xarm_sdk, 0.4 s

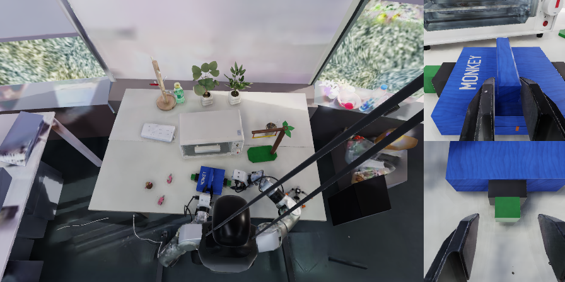R 272 -30 40, 8 71 -70, 99 -12 -1, 50. L 241 86 48, 98 -13 -15, -13 -99 0, 18. Camera -84 47 1137, 47 3 -88, 5 -100 -1
right.set_servo_cartesian([271.6, -30.4, 39.9, -178.9, -45.6, 82.0])
right.set_gripper_position(525)
left.set_servo_cartesian([241.3, 86.0, 48.1, -178.2, -81.4, -9.3])
left.set_gripper_position(185)

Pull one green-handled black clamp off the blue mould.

right.set_servo_cartesian([272.9, -17.9, 16.4, -179.1, -45.0, 82.4])
right.set_gripper_position(482)
left.set_gripper_position(0)
